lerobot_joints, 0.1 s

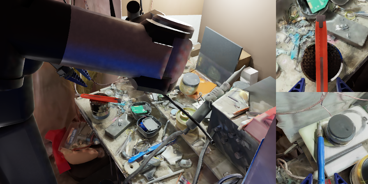R joints -73 -29 80 -86 -51 34 -65, 428 126 183, 33 62 -71, 88 -48 0, 25. L joints 3 65 -54 -141 -5 46 48, 213 122 152, 50 -43 -76, -65 -76 0, 36. Camera -5 -621 779, 37 65 -67, 87 -49 0
{"right_j1.pos": -73.3, "right_j2.pos": -29.0, "right_j3.pos": 80.3, "right_j4.pos": -85.7, "right_j5.pos": -50.9, "right_j6.pos": 34.3, "right_j7.pos": -64.8, "right_grip.pos": 24, "left_j1.pos": 2.6, "left_j2.pos": 64.9, "left_j3.pos": -54.0, "left_j4.pos": -141.5, "left_j5.pos": -5.1, "left_j6.pos": 46.4, "left_j7.pos": 48.0, "left_grip.pos": 34}

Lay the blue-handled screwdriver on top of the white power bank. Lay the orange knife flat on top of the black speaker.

{"right_j1.pos": -73.5, "right_j2.pos": -30.3, "right_j3.pos": 79.7, "right_j4.pos": -88.2, "right_j5.pos": -50.5, "right_j6.pos": 35.1, "right_j7.pos": -64.2, "right_grip.pos": 25, "left_j1.pos": 3.6, "left_j2.pos": 66.2, "left_j3.pos": -53.3, "left_j4.pos": -143.2, "left_j5.pos": -5.4, "left_j6.pos": 46.6, "left_j7.pos": 47.7, "left_grip.pos": 35}
